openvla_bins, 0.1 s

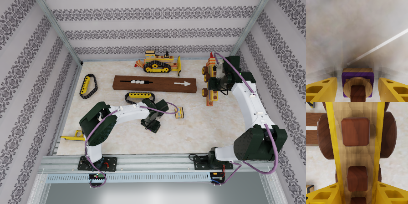R 329 -89 787, 4 -2 100, 100 1 -4, 31. L -13 150 870, 2 50 87, 84 47 -29, 45. Camera 848, -1 -49 -87

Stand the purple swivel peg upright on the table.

128 128 128 128 128 128 0 127 125 122 128 128 128 126
